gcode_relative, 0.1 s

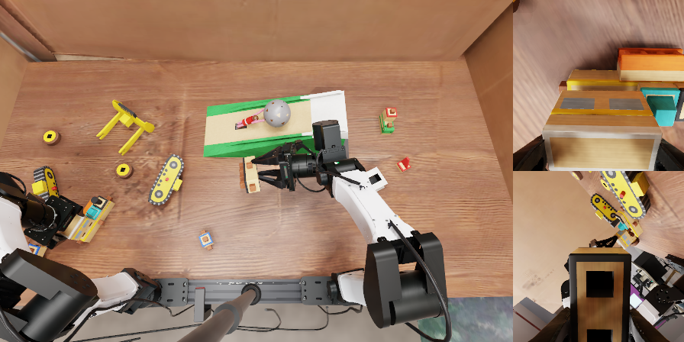R 287 -35 189, 2 97 -24, -68 -16 -71, 31. L 168 445 100, 0 0 -100, 89 -45 0, 63. Camera 53 -33 850, 33 0 -95, -1 -100 0

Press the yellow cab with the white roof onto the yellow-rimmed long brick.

T1 G91 G1 X0.0 Y0.0 Z0.0 A0.0 B0.0 C0.0 S0.0
T2 G91 G1 X0.1 Y-0.1 Z-1.8 A0.0 B0.0 C0.0 S21.2
